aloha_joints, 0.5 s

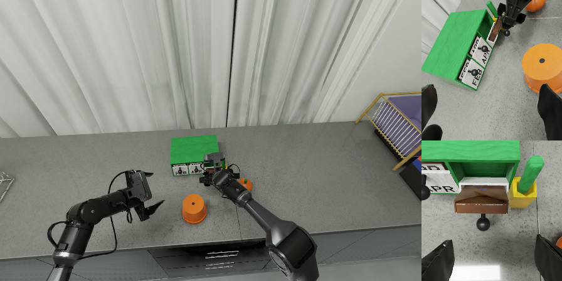R joints 33 101 -87 -23 50 43, 415 -85 105, 59 4 -81, 6 -100 0, 68. L joints -10 67 -69 -37 54 78, 301 133 236, 58 -58 -58, -81 -32 -49, 86. Camera -50 -27 854, 66 -4 -75, -7 -100 0
[-0.175, 1.170, -1.207, -0.649, 0.939, 1.361, 0.86, 0.574, 1.755, -1.511, -0.397, 0.880, 0.756, 0.68]

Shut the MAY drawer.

[-0.175, 1.170, -1.207, -0.649, 0.939, 1.361, 0.87, 0.624, 1.730, -1.228, -0.832, 0.520, 1.177, 0.69]
